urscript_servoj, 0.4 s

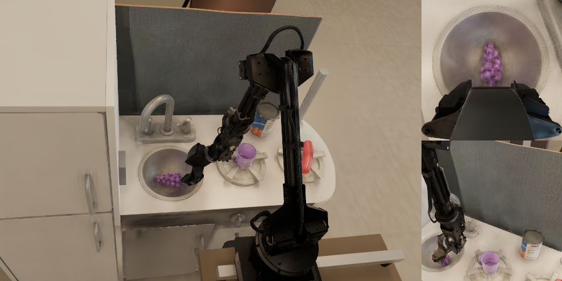R joints 9 44 35 93 24 -156, 272 108 19, 12 41 -90, 96 -27 1, 51. Camera -200 249 763, 59 -22 -78, -13 -98 17
servoj([0.1634, 0.7654, 0.6084, 1.6257, 0.4110, -2.7177])
rq_move(3)

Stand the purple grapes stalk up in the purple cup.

servoj([0.1772, 0.7982, 0.5869, 1.6641, 0.4093, -2.7449])
rq_move(0)
